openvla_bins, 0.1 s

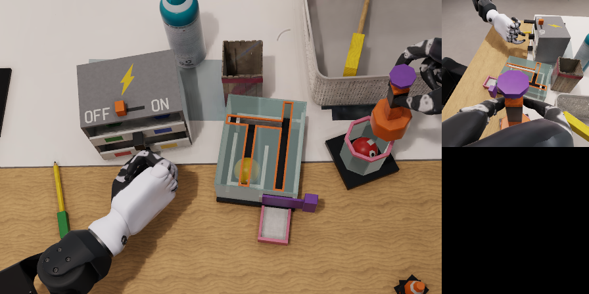R 227 -73 708, -77 38 51, -18 -90 40, 18, tips -16 95 167, -15 140 176, -33 104 137, -39 104 115, -53 104 115. L -120 24 855, -25 -47 84, 96 -22 17, 26, tips 42 109 147, 41 162 145, 50 117 106, 63 116 91, 86 113 82. Camera 876, -6 -38 -92

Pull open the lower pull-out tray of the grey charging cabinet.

129 130 133 127 128 130 0 128 128 128 128 128 128 128 128 128 128 128 128 128 128 128 128 130 136 136 132 134 138 128 128 128 128 128 128 128 128 128 128 128 128 128 128 128
